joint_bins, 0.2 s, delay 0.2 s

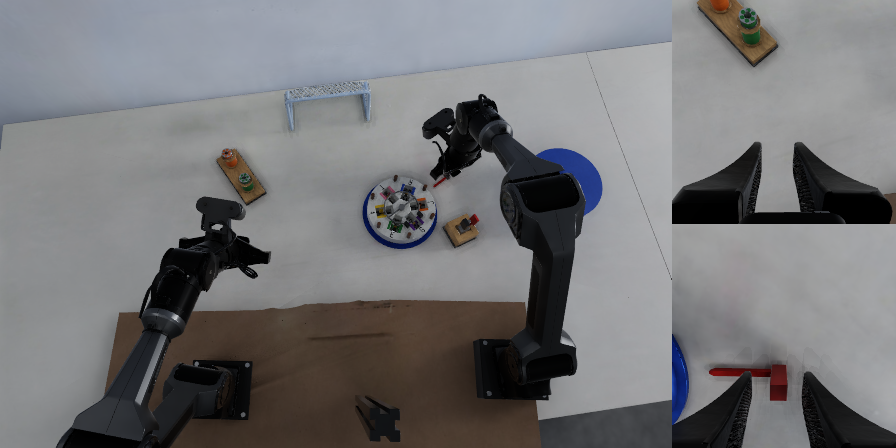R joints 6 130 -93 2 55 -30, 439 -250 29, 0 0 -100, 56 -83 -1, 34. L joints -6 66 -38 -1 40 1, 256 228 142, 43 -11 -90, -24 -97 0, 24. Camera -11 44 991, 33 -1 -95, -7 -100 -1

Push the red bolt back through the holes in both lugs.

128 128 128 128 128 128 9 128 128 128 128 128 128 61
